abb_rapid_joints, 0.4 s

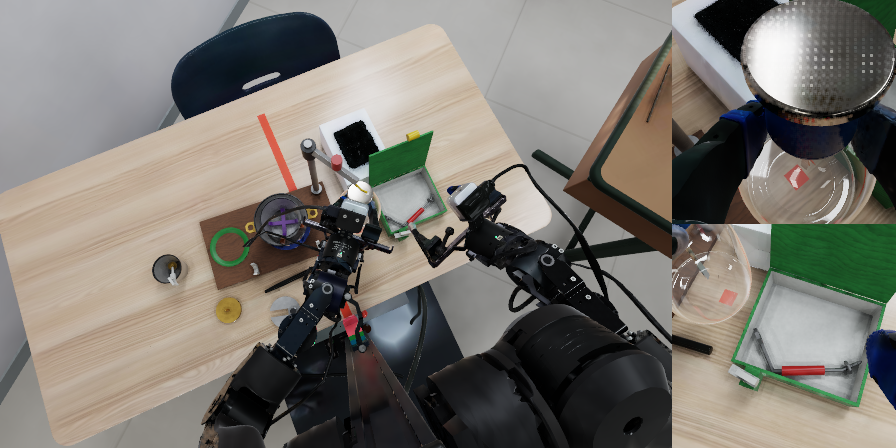R joints -56 39 22 125 37 9 -21, 206 -216 190, 75 24 -62, 31 -95 0, 92. L joints -13 -11 62 88 -18 16 15, 280 -107 153, 67 -63 -39, -68 -73 1, 41. Camera 144 1 770, 18 -8 -98, -41 -91 0
T_ROB_R: MoveAbsJ [-55.8,38.8,21.8,125.2,37.4,9.4,-20.9], vmax, fine, tool0;
T_ROB_R: g_MoveTo 92.0;
T_ROB_L: MoveAbsJ [-13.4,-11.0,61.9,87.8,-18.0,15.9,15.5], vmax, fine, tool0;
T_ROB_L: g_MoveTo 41.5;

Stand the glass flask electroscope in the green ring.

T_ROB_R: g_MoveTo 93.0;
T_ROB_L: MoveAbsJ [-6.3,-29.6,59.1,113.9,-19.3,19.0,22.3], vmax, fine, tool0;
T_ROB_L: g_MoveTo 19.5;
